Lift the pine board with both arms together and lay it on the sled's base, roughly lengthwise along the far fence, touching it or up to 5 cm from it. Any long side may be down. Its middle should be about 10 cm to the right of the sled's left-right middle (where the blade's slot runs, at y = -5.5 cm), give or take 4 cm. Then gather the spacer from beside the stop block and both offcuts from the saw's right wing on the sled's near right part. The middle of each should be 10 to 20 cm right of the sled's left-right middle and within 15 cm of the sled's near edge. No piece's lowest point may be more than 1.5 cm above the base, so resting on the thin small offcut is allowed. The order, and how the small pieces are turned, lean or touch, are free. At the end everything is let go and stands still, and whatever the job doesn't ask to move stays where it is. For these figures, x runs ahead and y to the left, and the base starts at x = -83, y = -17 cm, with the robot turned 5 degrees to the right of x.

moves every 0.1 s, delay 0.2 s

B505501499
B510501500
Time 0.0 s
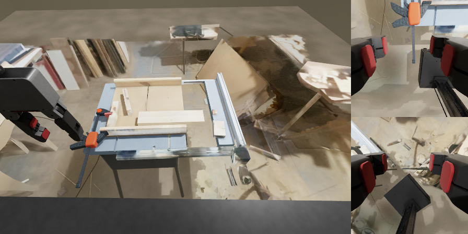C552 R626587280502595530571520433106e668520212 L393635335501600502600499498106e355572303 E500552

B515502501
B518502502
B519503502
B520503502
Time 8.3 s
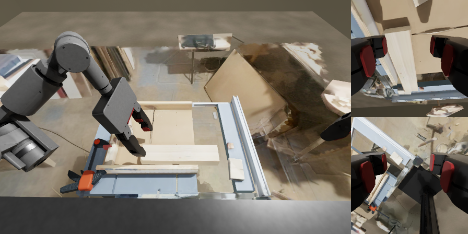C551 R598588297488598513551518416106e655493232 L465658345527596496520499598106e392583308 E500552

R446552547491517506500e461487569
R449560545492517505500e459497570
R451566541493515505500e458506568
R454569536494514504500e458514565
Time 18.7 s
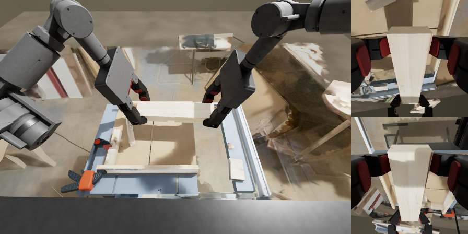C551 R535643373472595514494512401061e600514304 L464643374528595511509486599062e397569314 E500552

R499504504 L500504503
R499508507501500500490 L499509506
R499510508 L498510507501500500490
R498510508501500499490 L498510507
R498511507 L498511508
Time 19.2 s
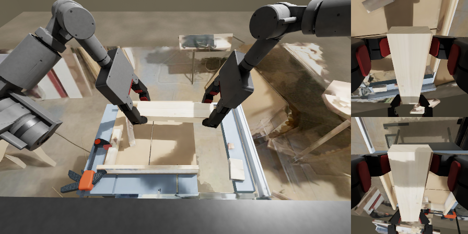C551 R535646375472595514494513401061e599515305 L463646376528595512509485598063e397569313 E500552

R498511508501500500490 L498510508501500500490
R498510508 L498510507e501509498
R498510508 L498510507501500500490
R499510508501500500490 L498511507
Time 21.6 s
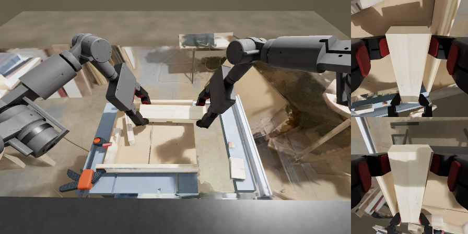C552 R531676389473594520496520402061e587545308 L459675390528594518508479597062e399581309 E500552

R500498499500501500540 L500498497501500500540
R500495498500500500540 L500496496500500500540
R500493498500499500514 L500494498500500500515e498495498
R500491498500499500527 L500491499500500500520
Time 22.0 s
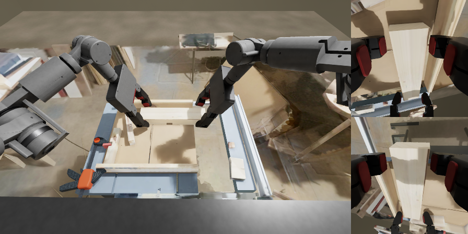C552 R531675389473594521494520402098e587544308 L460674389529594518508479597098e398582309 E500552

R500489499500499500507 L500489500500500500509
R501480499 L499479500
R502471498 L498471498
R512466488e520459494 L488466488
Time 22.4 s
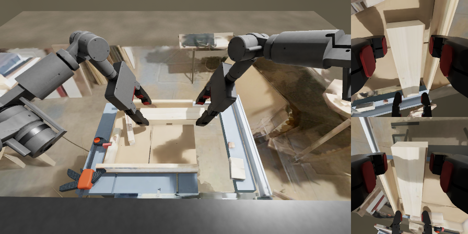C552 R531670388473594520495520402106e590539307 L460669388528594518508479597106e396580309 E500552

R522466477e532448489 L478466476
R525470477e532453488 L475473475
R522475481e526461488 L478479477
R513486491e514477494 L487490487
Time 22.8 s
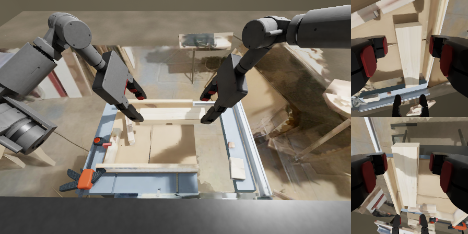C552 R538654380472594520495520402106e598526303 L452654380528594518509479597106e389580309 E500552

R504496498e504490500 L496498496
Re500494502 Le504501497
Re499494502
Re500494502
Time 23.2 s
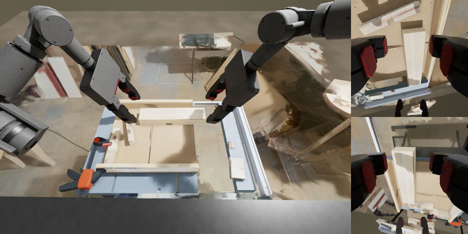C552 R540652378472594521494520402106e602520301 L449653378528594518508479597106e385581308 E500552

Re500494502
Re500494502
Re500494502
Re500494502
R524523468494502492500e495497498
R577556409482505477500e486495496
R563542428485503482500e489497498
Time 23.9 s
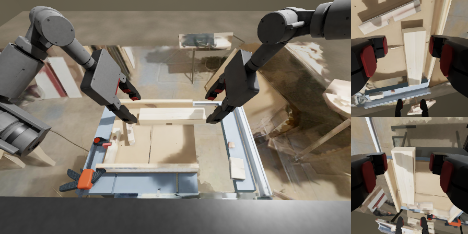C552 R548660367482597514494513401106e601520300 L449653378528594518508479597106e386582308 E500552

R554523448490503486500e492498498
R530511473495503492500e495498498
R513505488498501497500
hold
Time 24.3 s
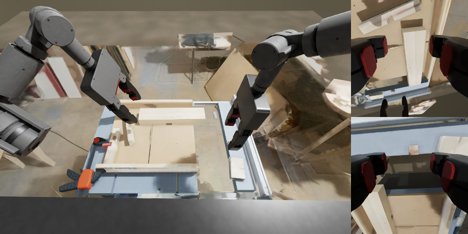C552 R568671346500600500491500400106e598519299 L450653378528594518508479597106e386582308 E500552

hold
hold
hold
L499501498501502501500e500501500
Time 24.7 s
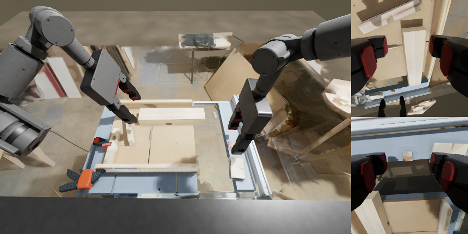C552 R567670347499600501491501400106e597519299 L450653378528594518509478597106e387582308 E500552

L499506493502509505500e502502500
L497512486503517509500e507504500
L496515480504524512500e509506500
L495516476504529515500e511507499
L494516475504533517500e513507499
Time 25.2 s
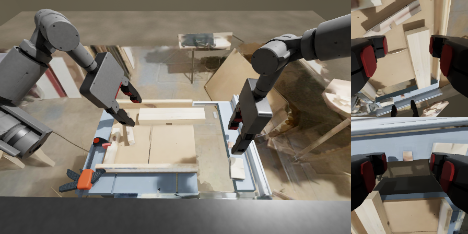C552 R567670347499600501491501400106e597519299 L448657372520597517538477589106e389584308 E500552

L494514475504535517500e513509499
L495512476504536517500e513510498
L495510478503535516500e513510497
L496507481502531514500e512509497
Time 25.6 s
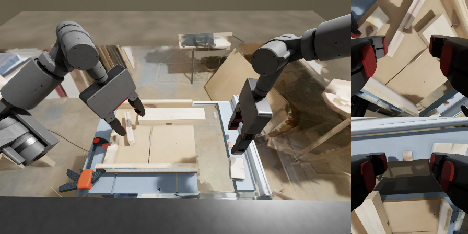C552 R567670347499600501491501400106e597519299 L445663361504598517582487556106e394587307 E500552

L497504485502526511500e509507498
L498502489501520509500e507505498
L498502494500512506500e505503499
L500501498500504502500e502501499
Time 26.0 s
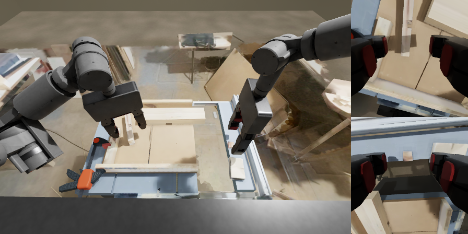C552 R567670347499600501491501400106e597519299 L444665356495598520597500524106e398590306 E500552

hold
hold
hold
hold
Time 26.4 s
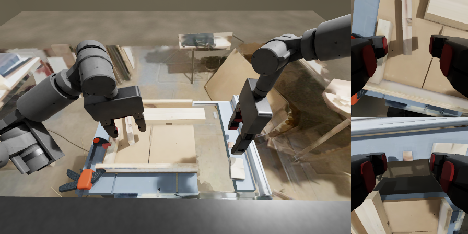C552 R567670347499600501491501400106e597519299 L444665355494598520598501522091e398591306 E500552

L499505499500500500484
L497510497500500500484
L498513497500500500494
L498514500500500500479e502516492
L498514501500500500488e504516492
L499514502500500500507
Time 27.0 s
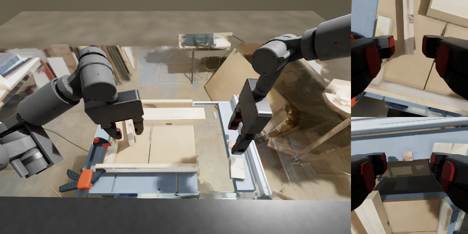C552 R567670347499600501491501400106e597519299 L443670355494598520598501522055e398594304 E500552

L499513503500500500496
L500500500
L500500500500500500513
L500503502
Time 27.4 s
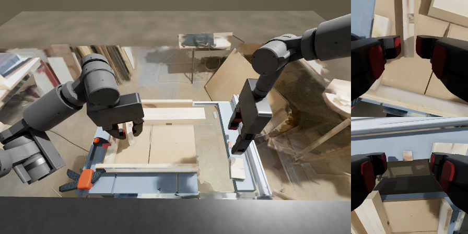C552 R567670347499600501491501400106e597519299 L443673355494598520598502522060e398596303 E500552

L500503501500500500512
L500500500500500500508
hold
L500500500500500500515
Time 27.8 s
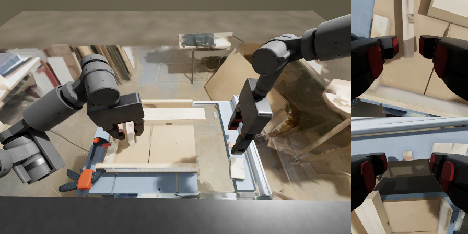C552 R567670347499600501491501400106e597519299 L443673356495598520597501522036e398596303 E500552

hold
hold
L500500500500500500518
hold
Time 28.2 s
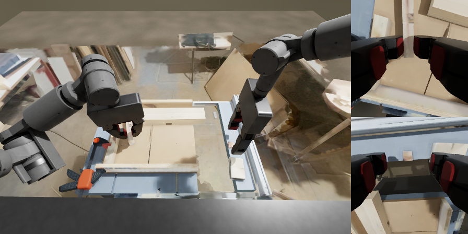C552 R567670347499600501491501400106e597519299 L443673356494598520597501522057e398596303 E500552

hold
L500500500500500500520
hold
L500500500500500500507
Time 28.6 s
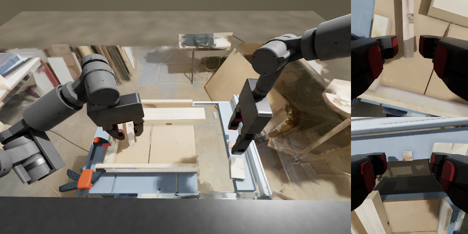C552 R567670347499600501491501400106e597519299 L443673356494598520597501522047e398596303 E500552

L500500500500500500513
hold
L500500500500500500508
L500500500500500500511
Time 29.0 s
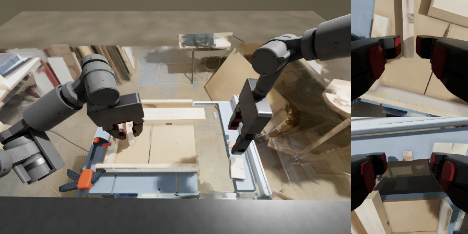C552 R567670347499600501491501400106e597519299 L443673356494598520597501522054e398596303 E500552

hold
L500500500500500500513
hold
hold
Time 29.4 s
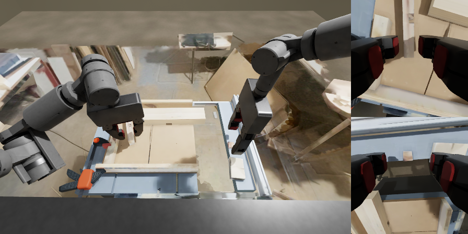C552 R567670347499600501491501400106e597519299 L443673356494598520597501522047e398596303 E500552

L500500500500500500515
hold
hold
L500500500500500500516
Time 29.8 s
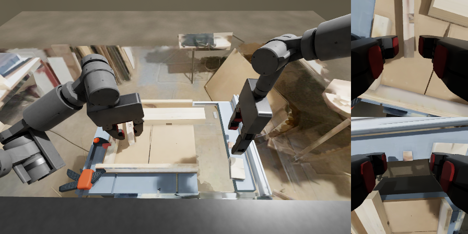C552 R567670347499600501491501400106e597519299 L443673356494598520597501522031e398596303 E500552

hold
L501500500500500500505
L500500500500500500518
hold
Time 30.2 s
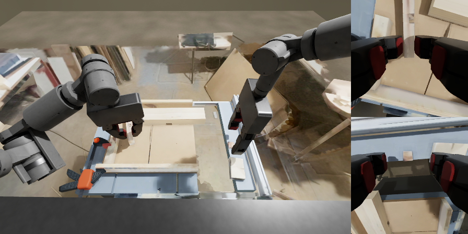C552 R567670347499600501491501400106e597519299 L443673356494598520597501522060e398596303 E500552

L500500500500500500506
L500500500500500500515
hold
L500500500500500500511
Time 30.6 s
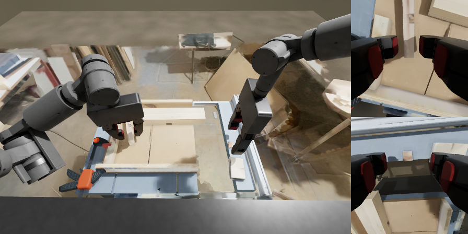C552 R567670347499600501491501400106e597519299 L443673356494598520597501522043e398596303 E500552

L500500500500500500507
hold
L500500500500500500515
hold
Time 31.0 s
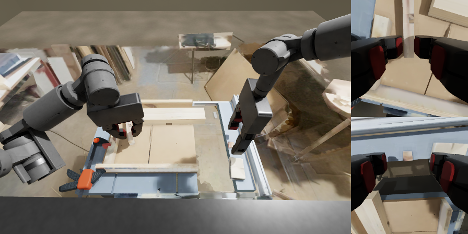C552 R567670347499600501491501400106e597519299 L443673356494598520597501522058e398596303 E500552

hold
L500500500500500500515
hold
hold
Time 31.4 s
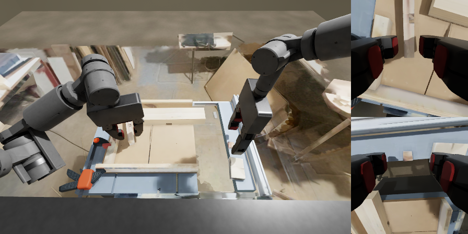C552 R567670347499600501491501400106e597519299 L443673356494598520597501522057e398596303 E500552

L500500500500500500517
hold
L500500500500500500505
L500500500500500500518
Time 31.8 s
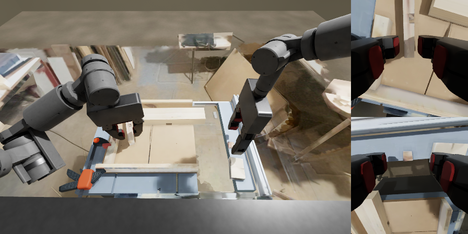C552 R567670347499600501491501400106e597519299 L443673356494598520597501522038e398596303 E500552

hold
L500500500500500500508
L500500500500500500514
hold
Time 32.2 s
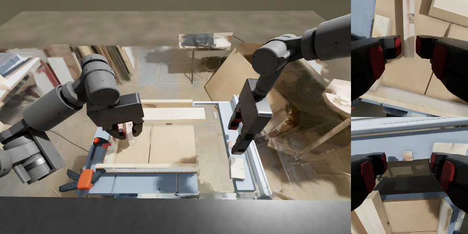C552 R567670347499600501491501400106e597519299 L443673356494598520597501522051e398596303 E500552

L500500500500500500511
L500500500500500500506
hold
L500500500500500500515
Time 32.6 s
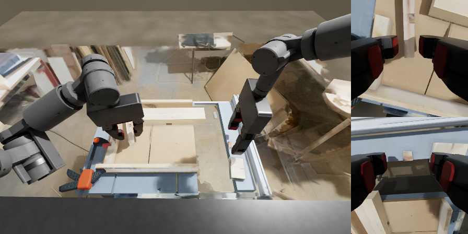C552 R567670347499600501491501400106e597519299 L443673356494598520597501522038e398596303 E500552

hold
hold
L500500500500500500514
hold
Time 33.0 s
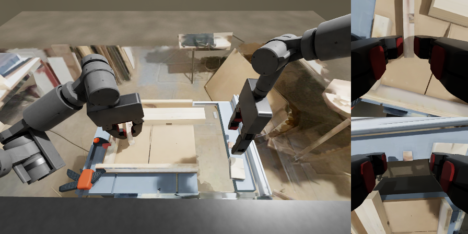C552 R567670347499600501491501400106e597519299 L443673356494598520597501522059e398596303 E500552

hold
L500500500500500500515
hold
hold
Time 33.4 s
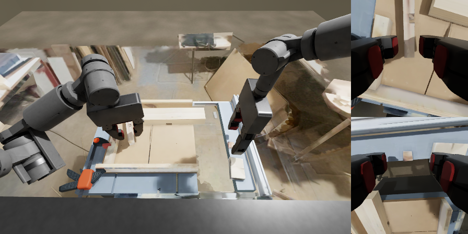C552 R567670347499600501491501400106e597519299 L443673356494598520597501522046e398596303 E500552

L500500500500500500512
hold
hold
L500500500500500500517
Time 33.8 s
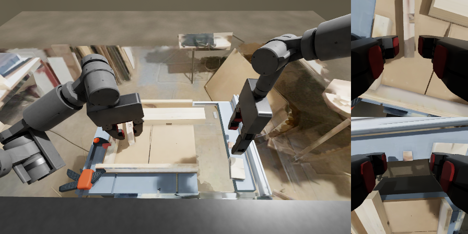C552 R567670347499600501491501400106e597519299 L443673356494598520597501522038e398596303 E500552

hold
L500500500500500500505
L500500500500500500517
hold
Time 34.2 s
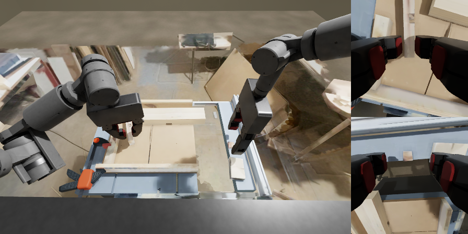C552 R567670347499600501491501400106e597519299 L443673356494598520597501522060e398596303 E500552

L500500500500500500509
L500505501500500500507
L500511502
L499513502500501500508
